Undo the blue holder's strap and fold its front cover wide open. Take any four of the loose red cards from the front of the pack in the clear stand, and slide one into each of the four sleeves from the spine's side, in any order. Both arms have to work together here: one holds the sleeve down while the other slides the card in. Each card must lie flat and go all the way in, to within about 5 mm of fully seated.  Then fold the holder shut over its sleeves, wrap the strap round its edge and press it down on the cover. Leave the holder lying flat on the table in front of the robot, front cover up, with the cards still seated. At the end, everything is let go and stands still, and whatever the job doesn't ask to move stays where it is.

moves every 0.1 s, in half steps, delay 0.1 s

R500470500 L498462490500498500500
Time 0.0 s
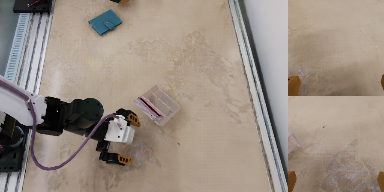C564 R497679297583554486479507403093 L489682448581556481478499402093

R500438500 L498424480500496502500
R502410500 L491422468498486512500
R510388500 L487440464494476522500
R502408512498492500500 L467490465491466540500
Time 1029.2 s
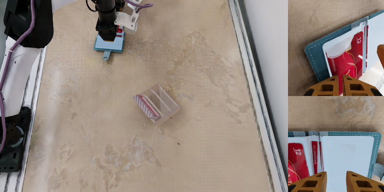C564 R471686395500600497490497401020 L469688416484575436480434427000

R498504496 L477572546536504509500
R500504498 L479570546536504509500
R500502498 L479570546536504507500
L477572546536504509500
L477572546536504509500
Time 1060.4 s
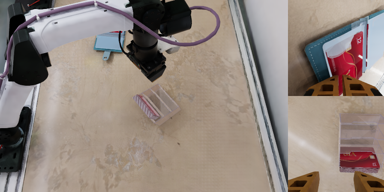C564 R504656340503600500563498422038 L469688416484575436480434427000

R518546482500490506500 L479570546536504509500
R512546486502494506500 L477570546536504509500
R510550486502496506500 L475572546536504509500
R508552484 L475572546536504509500
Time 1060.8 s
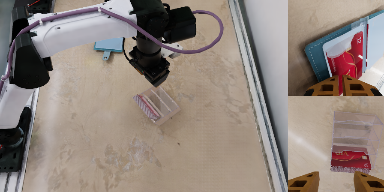C564 R505657336502600500567498426038 L469688416484575436480434427000

R508546484 L477570546536504509500
R510540486 L479570546536504509500
R510532490 L479570546536504509500
R512524496 L477572546536504509500
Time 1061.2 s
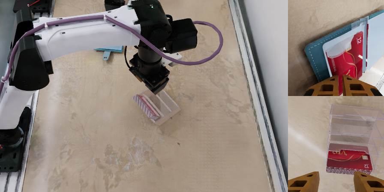C564 R504661333499600499567500426038 L469688416484575436480434427000

R512518500 L475572546536504509500
R508516500502502498500 L475572546536504509500
R506518498500502500500 L477570546536504509500
R506518498 L479570546536504509500
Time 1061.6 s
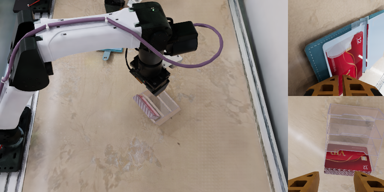C564 R505662333499600499568500426038 L469688416484575436480434427000

R506518498 L479570546536504509500
R506518498 L477572546536504509500
R506518498 L475572546536504509500
R506518498 L475572546536504509500
R506518498 L477572546536504509500
R506518498 L479570546536504509500
R504516498 L479570546536504509500
R504512500 L477572546536504509500
R502508500 L475572546536504509500
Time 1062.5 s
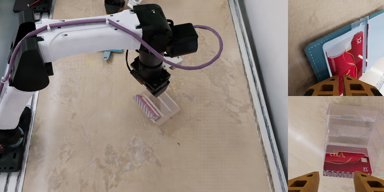C564 R505663332499600499567500426038 L469688416484575436480434427000

R502506500 L475572546536504509500
R500506500 L477570546536504509500
R500506500 L479570546536504509500
R500506500 L479570546536504509500
R500504500 L477572546536504509500
R500504500 L475572546536504509500
R500504500 L475572546536504509500
R500504500 L477570546536504509500
R500504500 L479570546536504509500
R500504500 L479570546536504509500
R500504500 L477572546536504509500
R500504500 L475572546536504509500
R500504500 L475572546536504509500
R500504500 L477572546536504509500
R500504500 L479570546536504509500
R496518496500506500500 L479570546536504509500
R492534494500510498500 L477572546536504509500
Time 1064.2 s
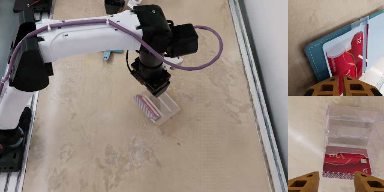C564 R505664333500600500567500426038 L469688416484575436480434427000

R492530494500510498500 L475572546536504509500
R498514496502508492500 L475572546536504509500
R508498498502506486500 L479570546536504509500
R502496498502506486500 L479570546536504509500
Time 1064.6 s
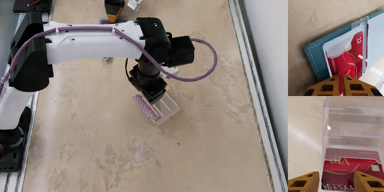C564 R502672331495600498565502424038 L469688416484575436480434427000

R502490496502504488500 L477572546536504509500
R504486496502502486500 L475572546536504509500
R506480498502502486500 L475572546536504509500
R502482496502500488500 L479570546536504509500
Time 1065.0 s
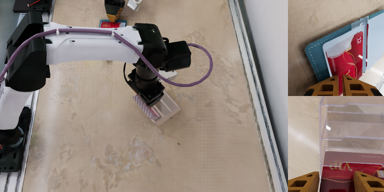C564 R502676331496600498564501423038 L469688416484575436480434427000

R500484494502500490500 L479570546536504509500
R498484494502500492500 L477570546536504509500
R500480496502498492500 L475572546536504509500
R504480498502498492500 L475572546536504509500
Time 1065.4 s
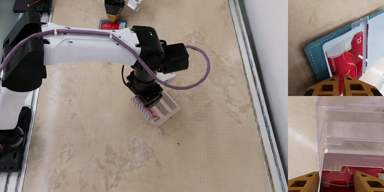C564 R501677330497600499564501423038 L469688416484575436480434427000

R502480500500498494500 L477572546536504509500
R500480500 L479570546536504509500
R500480500 L479570546536504507500
R500480500 L477572546536504509500
R500480500 L477572546536504509500
R500480500 L479570546536504509500
R500482500 L477570546536504509500
R500482500 L477572546536504509500
R500482500 L477572546536504509500
R500482500 L477572546536504509500
R500482500 L477572546536504509500
R500482500 L477572546536504509500
R500482500 L477570546536504509500
R500484500 L477570546536504509500
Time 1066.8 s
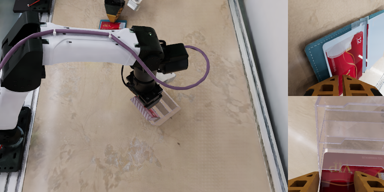C564 R501676330498600499564501423038 L469688416484575436480434427000

R500488502 L477570546536504509500
R500496502 L477570546536504509500
L477572546536504509500
L477572546536504509500
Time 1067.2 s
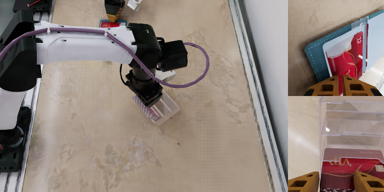C564 R501674330500600500564500423038 L469688416484575436480434427000

L477572546536504509500
L477570546536504509500
L479570546536504509500
R498502500500496502495 L479570546536504509500
R498502500500496502495 L477572546536504509500
R498502500500494502493 L475572546536504509500
R498502500500492502500 L475572546536504509500
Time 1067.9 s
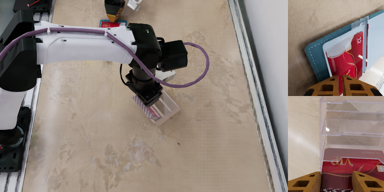C564 R501674330500600500564500423033 L469688416484575436480434427000

R498502500500490502490 L477570546536504509500
R498502500500488502492 L479570546536504509500
R498502500500486502487 L479570546536504509500
R498502500500482502491 L477572546536504509500
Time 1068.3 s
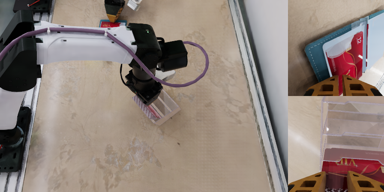C564 R501674330500600500567500426020 L469688416484575436480434427000

R498502500498486502495 L475572546536504509500
R498502500498490502500 L475572546536504509500
L477572546536504509500
R500502498500498502500 L479570546536504509500
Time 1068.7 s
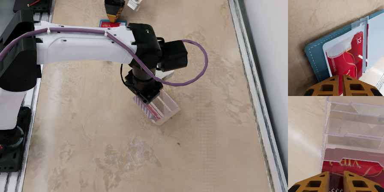C564 R501674330500600500571500429014 L469688416484575436480434427000

L479570546536504509500
L477572546536504509500
L475572546536504509500
L475572546536504509500
L479570546536504509500
L479570546536504509500
L477572546536504509500
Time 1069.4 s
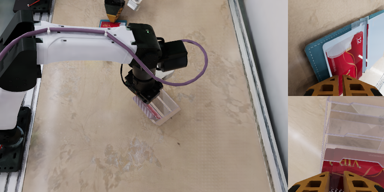C564 R501674330500600500571500430014 L469688416484575436480434427000

L475572546536504509500
R500490502 L475572546536504509500
R500480502498502504500 L479570546536504509500
R502462494498500504500 L479570546536504509500
R502454484 L477570546536504509500
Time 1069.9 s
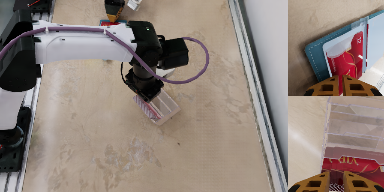C564 R502671330501600500572499430014 L469688416484575436480434427000

R496460478502506506500 L475572546536504509500
R490466474504514506500 L475572546536504509500
R494488474510528506500 L477572546536504509500
R502496480516540502500 L479570546536504509500
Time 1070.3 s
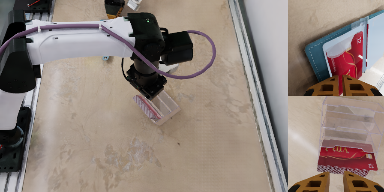C564 R503664328501600500570499429014 L469688416484575436480434427000

R506498488520550500500 L479570546536504509500
R506498492524556498500 L477572546536504509500
R506500494524558496500 L475572546536504509500
R510496494526560494500 L475572546536504509500
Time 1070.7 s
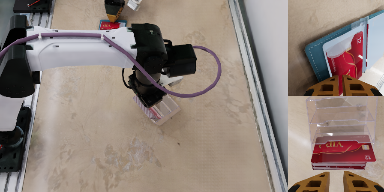C564 R503665324499600506554505416014 L469688416484575436480434427000

R516488496526560490500 L479570546536504509500
R518486496526562490500 L479570546536504509500
R518488496526562490500 L477570546536504509500
R518490496526562490500 L475572546536504509500
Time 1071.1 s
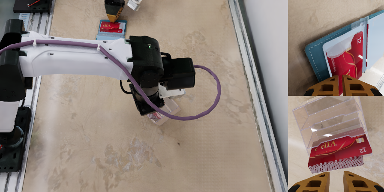C564 R503666321502599514530513405014 L469688416484575436480434427000

R520490496526560490500 L475572546536504509500
R520488496526560490500 L477570546536504509500
R522486496526560490500 L479570546536504509500
R522486494526560490500 L479570546536504509500
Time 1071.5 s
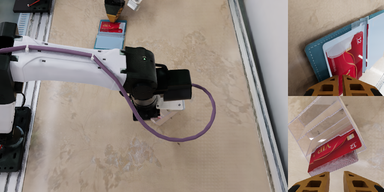C564 R504667318506598521503521402014 L469688416484575436480434427000

R524486494526560490500 L477572546536504509500
R524488492526562488500 L475572546536504509500
R524486492526562488500 L475572546536504509500
R526486492526560488500 L477570546536504509500
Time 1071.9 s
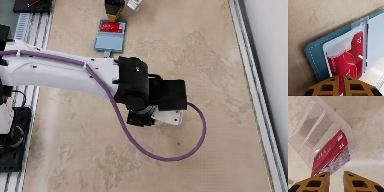C564 R504667316513596526477528407014 L469688416484575436480434427000

R530484493526560486500 L479570546536504509500
R528484491526560488500 L479570546536504509500
R528484491526560488500 L477572546536504509500
R528482489526560488500 L475572546536504509500
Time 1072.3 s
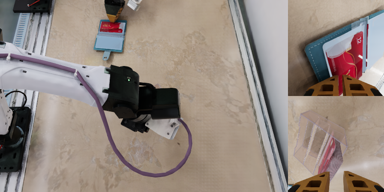C564 R505668313521593529453535419014 L469688416484575436480434427000

R528484489524560486500 L475572546536504509500
R528484487522562486500 L477570546536504509500
R530490491518546486500 L479570546536504509500
R532494495512532488500 L479570546536504509500
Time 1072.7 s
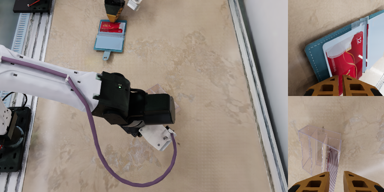C564 R506669311529591529434541437014 L469688416484575436480434427000

R530498499508522488500 L477572546536504509500
R524504500504516490500 L475572546536504509500
R520510500504512492500 L475572546536504509500
R518508498502510494500 L477572546536504509500
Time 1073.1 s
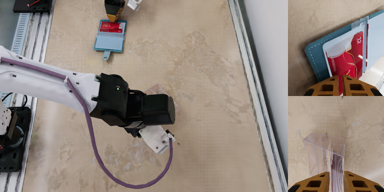C564 R508669311534590529429544445014 L469688416484575436480434427000

R516506498502508494500 L479570546536504509500
R512502498502506494500 L479570546536504509500
R512498500502504494500 L477572546536504509500
R512498500502504494500 L475572546536504509500
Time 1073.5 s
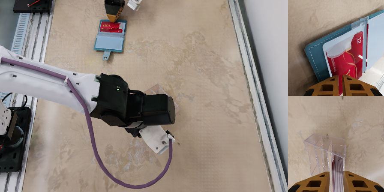C564 R508669311534589529428545446014 L469688416484575436480434427000

R512498500502504494500 L475572546536504509500
R512498498502504494500 L477570546536504509500
R512498500502504494500 L479570546536504509500
R512498500502504494500 L479570546536504509500
R512498500502504494500 L477572546536504509500
R512498500502504494500 L475572546536504509500
R512498500502504494500 L475572546536504509500
R512498500502502494500 L477570546536504509500
R508500500502502494500 L479570546536504509500
R504502502 L479570546536504509500
L477572546536504509500
